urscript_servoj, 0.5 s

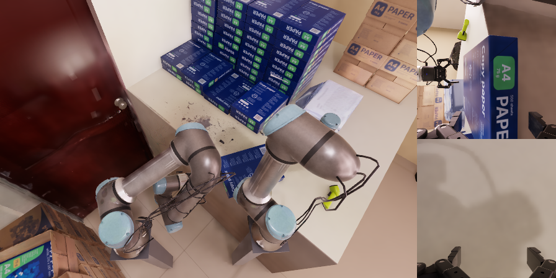R joints 37 -82 128 -136 -90 -159, 368 -567 52, 0 0 -100, -96 -28 0, 88. L joints 22 -28 146 -280 -95 -88, 275 -96 47, 26 -91 -31, -8 30 -95, 88. Camera -190 -11 1082, 56 -4 -83, -5 -100 1
servoj([0.6513, -1.4295, 2.2374, -2.3802, -1.5714, -2.7672]) # right
rq_move(0) # right
servoj([0.3754, -0.4859, 2.5500, -4.8890, -1.6645, -1.5340]) # left
rq_move(0) # left

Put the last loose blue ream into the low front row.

servoj([0.3299, -0.4325, 2.4675, -4.8617, -1.6184, -1.5481]) # left
rq_move(1) # left
